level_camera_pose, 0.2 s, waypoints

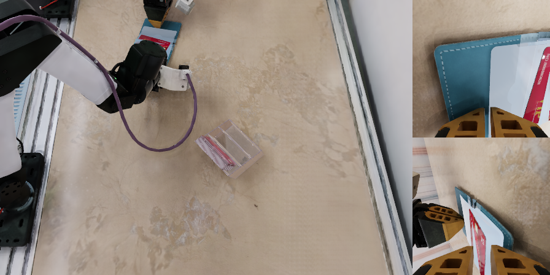R -112 720 577, 19 49 85, -16 87 -47, 11. L -126 737 708, -9 91 -41, -21 -42 -88, 0. Camera 753, 1 90 44, 100 -1 0
R472680394519549585484587453011 L468684427491591459479458412000

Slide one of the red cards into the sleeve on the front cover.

R473677395520553583487585449012 L468684427489589456480455413000
